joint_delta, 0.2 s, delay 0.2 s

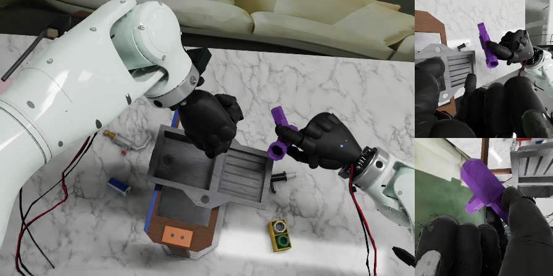R joints -24 -18 3 -97 -27 -30 -33, 464 -155 319, -14 83 -54, -78 -43 -46, 21, tips 18 -134 186, 13 -161 183, -10 -138 116, 10 -132 107, 20 -121 92. L joints -49 -85 57 -73 75 -6 80, 455 -32 427, 44 -4 -90, -65 -71 -29, 43, tips -11 128 194, -6 181 199, -10 135 108, 3 134 100, 19 124 93. Camera 168 -31 1122, 34 3 -94, 8 -100 0

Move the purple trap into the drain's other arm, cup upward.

R595426527500530489686479t500500500i500500500r500500500 L509516473499523485498503t500500500i500500500
